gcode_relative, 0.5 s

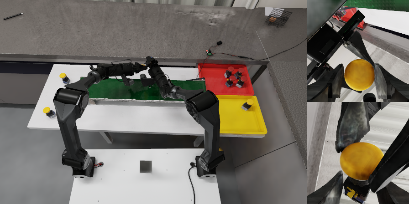R 506 -19 198, 91 41 -5, -2 17 98, 42. L 462 14 194, 38 -86 -35, 53 51 -68, 37. Camera -153 -37 896, 50 0 -87, -1 -100 0

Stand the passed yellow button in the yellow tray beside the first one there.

T1 G91 G1 X-0.8 Y-0.2 Z0.3 A-0.5 B0.4 C0.0 S12.2
T2 G91 G1 X-0.4 Y-0.6 Z-2.0 A0.0 B0.0 C0.0 S47.9
